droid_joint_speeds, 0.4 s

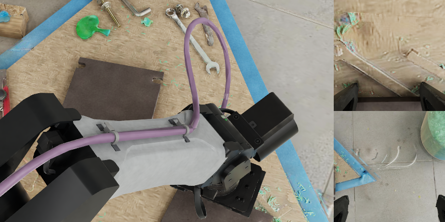R joints -14 74 91 -77 -6 -10, 279 -282 319, 51 -2 -86, -4 -100 0, 90. L joints -29 116 72 -35 -7 -31, 360 53 14, 22 1 -98, 4 -100 0, 64. Camera 68 -3 763, 44 21 -87, 43 -90 0

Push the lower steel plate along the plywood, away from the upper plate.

[0.00, 0.00, 0.00, 0.00, 0.00, 0.00, 0.00, -0.08, -0.30, -0.17, 0.16, -0.16, 0.39, 0.37]
